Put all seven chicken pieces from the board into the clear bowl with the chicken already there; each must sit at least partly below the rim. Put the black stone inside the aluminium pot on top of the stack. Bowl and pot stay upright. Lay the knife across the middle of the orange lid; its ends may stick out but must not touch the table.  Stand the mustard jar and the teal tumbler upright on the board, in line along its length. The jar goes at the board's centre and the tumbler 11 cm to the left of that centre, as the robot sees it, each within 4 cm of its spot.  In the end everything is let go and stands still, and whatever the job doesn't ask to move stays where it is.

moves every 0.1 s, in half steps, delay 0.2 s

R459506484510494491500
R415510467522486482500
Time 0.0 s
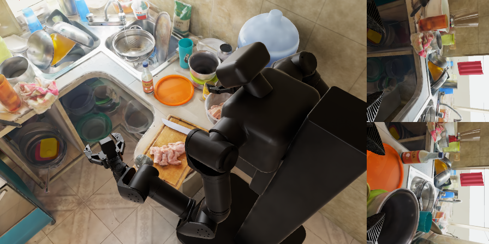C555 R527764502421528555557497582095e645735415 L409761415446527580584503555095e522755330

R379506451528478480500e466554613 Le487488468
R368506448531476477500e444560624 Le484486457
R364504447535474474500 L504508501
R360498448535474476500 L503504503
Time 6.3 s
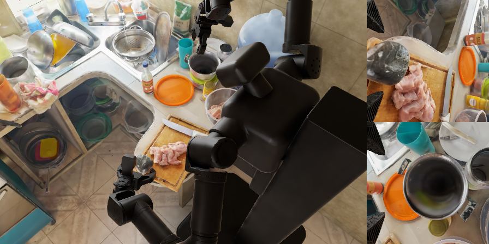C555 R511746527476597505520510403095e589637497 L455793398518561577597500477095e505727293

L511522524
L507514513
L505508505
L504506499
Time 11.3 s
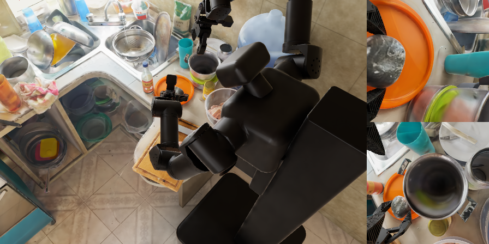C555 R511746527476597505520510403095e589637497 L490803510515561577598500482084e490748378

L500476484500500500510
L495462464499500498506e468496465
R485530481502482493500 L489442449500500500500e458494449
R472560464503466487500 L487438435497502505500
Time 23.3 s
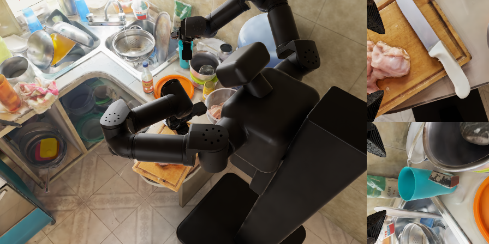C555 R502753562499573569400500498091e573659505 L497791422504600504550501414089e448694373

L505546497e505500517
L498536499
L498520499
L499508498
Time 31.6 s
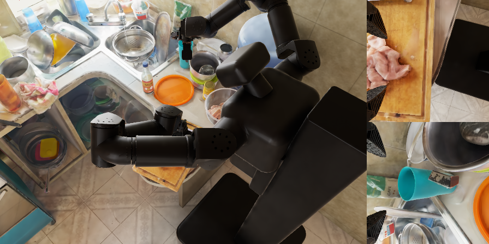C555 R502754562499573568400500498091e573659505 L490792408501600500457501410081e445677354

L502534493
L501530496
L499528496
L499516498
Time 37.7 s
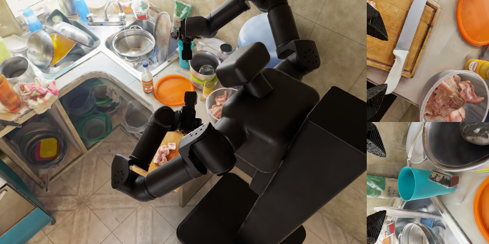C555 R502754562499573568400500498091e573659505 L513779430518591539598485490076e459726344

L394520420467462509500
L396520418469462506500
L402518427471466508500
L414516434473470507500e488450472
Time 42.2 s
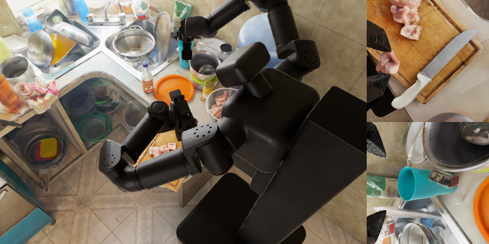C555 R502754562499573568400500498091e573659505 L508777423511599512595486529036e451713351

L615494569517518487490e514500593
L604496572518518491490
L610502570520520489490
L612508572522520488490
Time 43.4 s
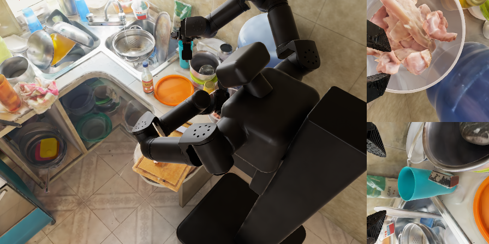C555 R502754562499573568400500498091e573659505 L564786461541582539591462484036e470727388

L504498499
L504498499
L504498499
L504498499
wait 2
L502498499500502500514
L502498499500502500514
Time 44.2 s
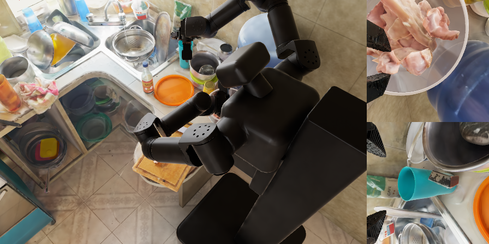C555 R502754562499573568400500498091e573659505 L565788461542582539591462484036e471728388

L495474495500500500511
L487452489500500500505
L455432477501502504500
L423428460498504509500
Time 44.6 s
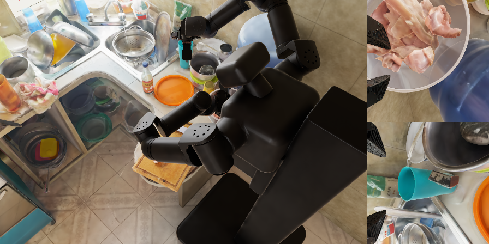C555 R502754562499573568400500498091e573659505 L565785459542583537591461483048e469727387

L395466453497506513500
L381504449496508516500e448464437
L376522440491508519500e455468431
L381518441490508517500
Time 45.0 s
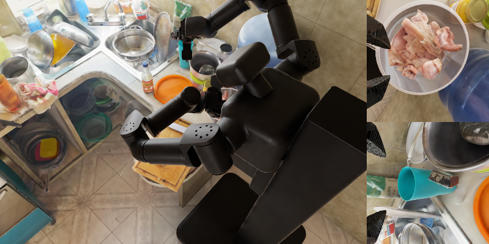C555 R502754562499573568400500498091e573659505 L549777449538586533592467480049e460719380

L379516443492508517500
L376514444492508519500
L375510442492508519500
L373508443492508519500
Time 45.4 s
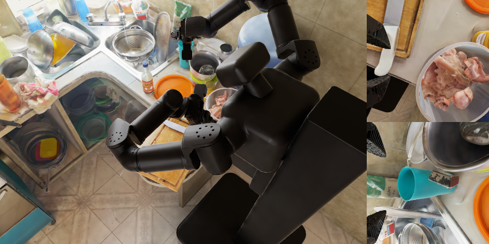C555 R502754562499573568400500498091e573659505 L525782435529593523594477475049e452712367

L374506445492508519500
L374502445492508519500
L372500445492506519500
L374500445492506519500
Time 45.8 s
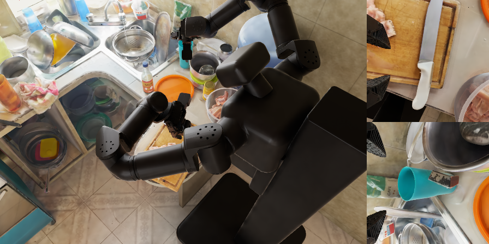C555 R502754562499573568400500498091e573659505 L501785422519597514594487469049e448705355

L385500448492506517500
L398498450493506514500e498470453
L434508468495506512500e497470472
L461520479494504510500
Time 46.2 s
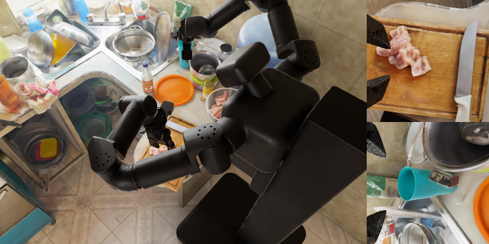C555 R502754562499573568400500498091e573659505 L476786410507599507593496464049e447701345

L489518489
L499506496
hold
hold
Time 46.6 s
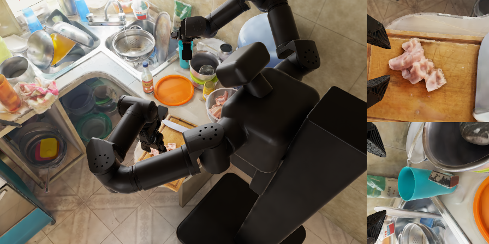C555 R502754562499573568400500498091e573659505 L469788406502600505592500462049e447698342

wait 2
L500518500
L502536499
L505544497
L505544497e500498506
L504538499e496490507
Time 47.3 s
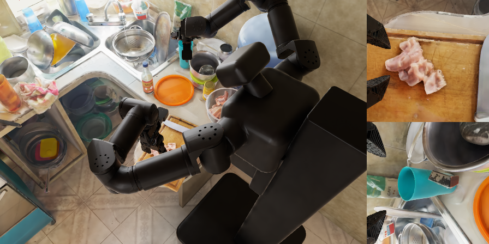C555 R502754562499573568400500498091e573659505 L469793407502600505592500462049e447699342

L495530497
L494516502
L499504498
L498500501
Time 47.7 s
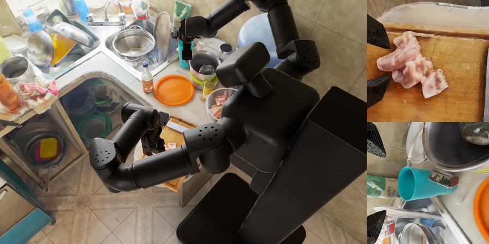C555 R502754562499573568400500498091e573659505 L469800407502600505592500462049e447700344

hold
L498500501501500502468
L498500501501500502468
L502500499500500500475
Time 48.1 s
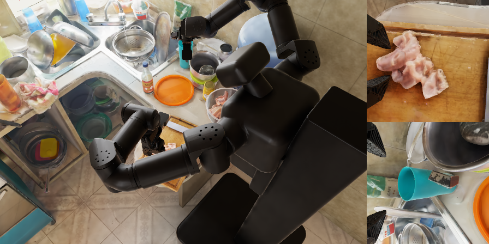C555 R502754562499573568400500498091e573659505 L469800407502600505592500462046e447700344

L500496500502500499487
L500496500502500499488e498490501
L498498501500500500488e499492502
L498498501500502500488
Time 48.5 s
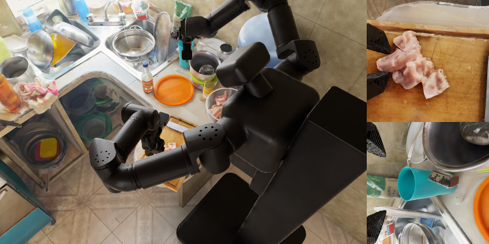C555 R502754562499573568400500498091e573659505 L469800407502600505592500462030e447700343

hold
hold
hold
hold
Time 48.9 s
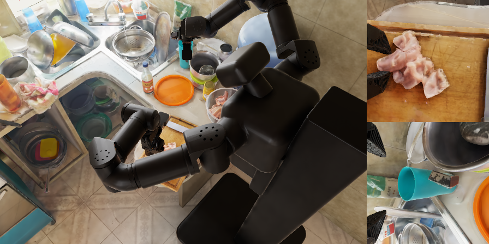C555 R502754562499573568400500498091e573659505 L469800407502600505592500461029e447698343

hold
L500472500
L500444500
L510416528507508502490
L526402551513518501490
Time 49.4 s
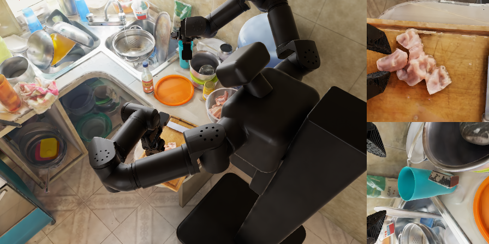C555 R502754562499573568400500498091e573659505 L470797405503600504592498461029e447697344

L556422585518534499490e490454548
L575448604524544498490e493462568
L589464603522548498490
L592468598522548496490
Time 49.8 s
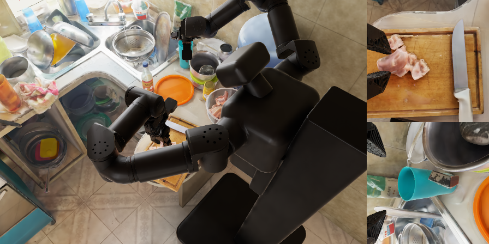C555 R502754562499573568400500498091e573659505 L479781417506599513584502446029e445690350

L597474601522546496490
L596480597520540499490
L600490598518536499490
L598496598518534499490
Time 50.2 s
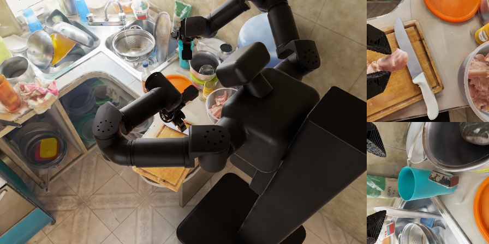C555 R502754562499573568400500498091e573659505 L498775439514596525563511423028e446687365

L600506596516530500490
L599512594515524500490
L601516593515524500490e553542589
L599518592516524500490e556544580
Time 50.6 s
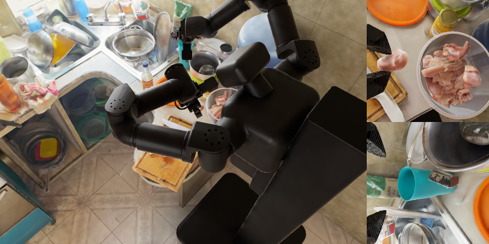C555 R502754562499573568400500498091e573659505 L518774459521592534543523413028e452689385

L585536573514520498490
L560556556513518501490
L531562531507512502490
L516556514504508501490
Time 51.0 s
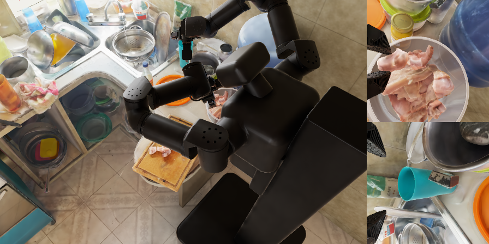C555 R502754562499573568400500498091e573659505 L536779477527587542529534410028e462696399

L506530507e508528498
L502512499e503520497
hold
L502494506
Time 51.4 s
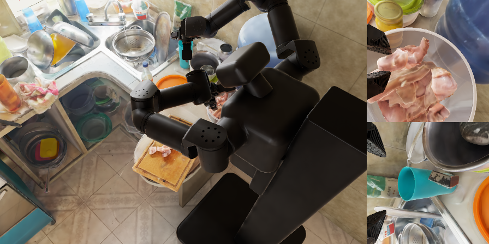C555 R502754562499573568400500498091e573659505 L539788480528586542523537410028e465701401

L502494506
L502494506
L501496504
hold
hold
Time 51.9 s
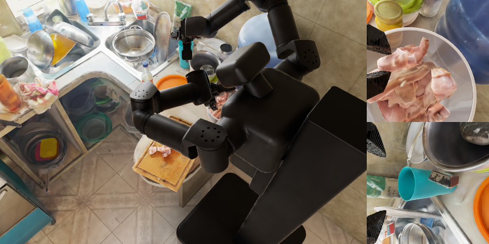C555 R502754562499573568400500498091e573659505 L539788480529586543524537410028e465701401

hold
L501498502500500500533
L501498502500500500533
L497478495500500500526
L493456489500500500510
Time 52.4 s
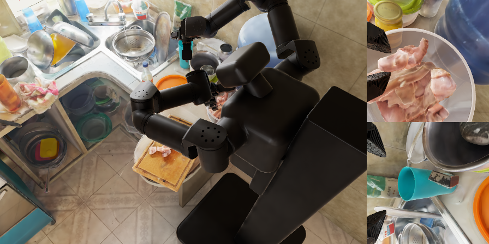C555 R502754562499573568400500498091e573659505 L539788480529586543524537410034e465701401

L471432468497502503500
L453420446493504506500e458454459
L427448428489506511500e452454444
L417484414485508512500
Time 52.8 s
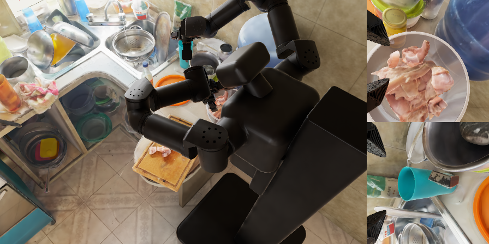C555 R502754562499573568400500498091e573659505 L537781476529587541523535409059e462697399

L405510405481508515500
L404520401480508518500
L405524401480506518500
L407528398479506516500e476468432
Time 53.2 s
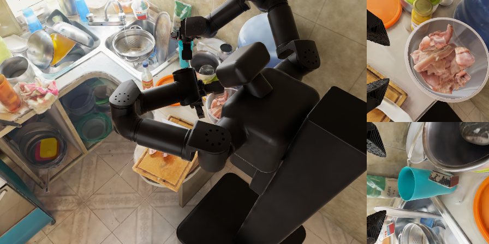C555 R502754562499573568400500498091e573659505 L521774460523593530516527405059e453687386

L407534398477508516500e480476433
L410538395477506516500
L419534404479506514500
L426532410480506511500
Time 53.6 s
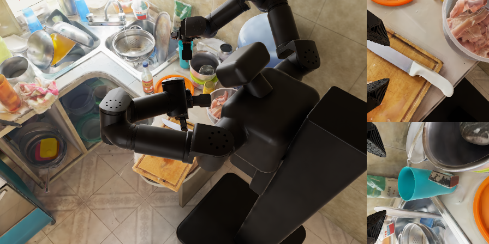C555 R502754562499573568400500498091e573659505 L500780438512598514507513401059e447679372

L449534441486504510500
L474536463489502507500
L489524482493502504500
L497512488
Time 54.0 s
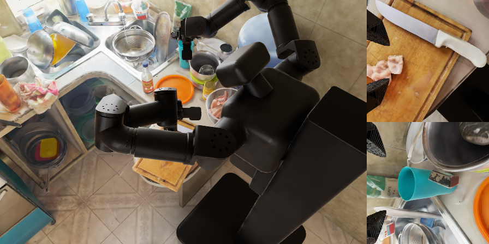C555 R502754562499573568400500498091e573659505 L488786425504600503502503400059e446675365

L498504494e499510496
L498504494e499510496
hold
hold
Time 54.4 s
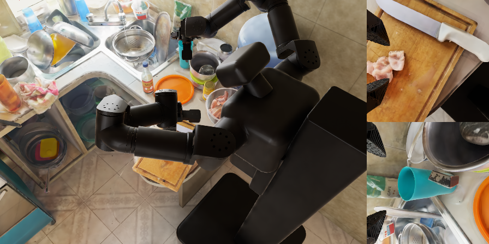C555 R502754562499573568400500498091e573659505 L487788423503600500501500400059e446676366

hold
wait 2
L503520503500498500500
L506540507500496500500
L505546505
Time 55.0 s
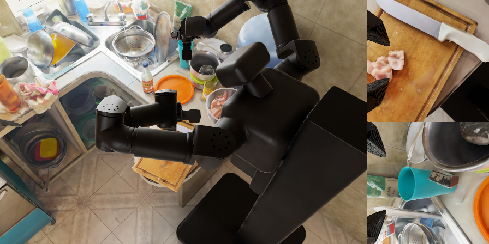C555 R502754562499573568400500498091e573659505 L487789423503600500502500400059e446677366

L504544501
L503542497
L502540493
L500524494
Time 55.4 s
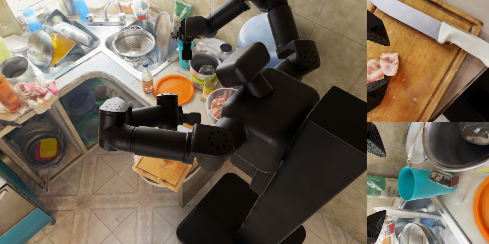C555 R502754562499573568400500498091e573659505 L487797425503600501504501400059e447682370

L500512494
L501504496
L499504496
L499504496
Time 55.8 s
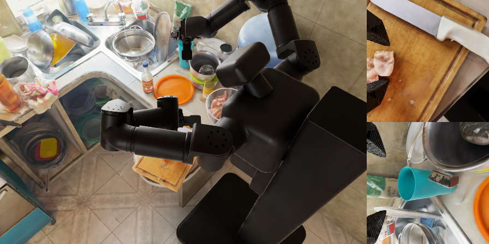C555 R502754562499573568400500498091e573659505 L488801425503600501504500400059e447685371

L499504496
L499502496
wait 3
L500500500500500500466
L500500500500498500466
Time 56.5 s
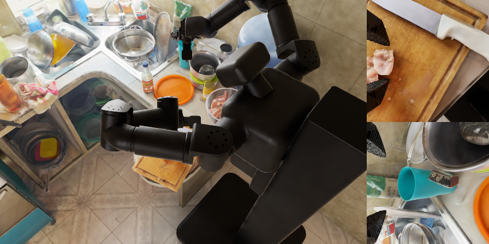C555 R502754562499573568400500498091e573659505 L488801424503600500504500400059e447685371

L500500500500498500474
L501498496500498500486
L501498496500500500487
L501498498499500498487
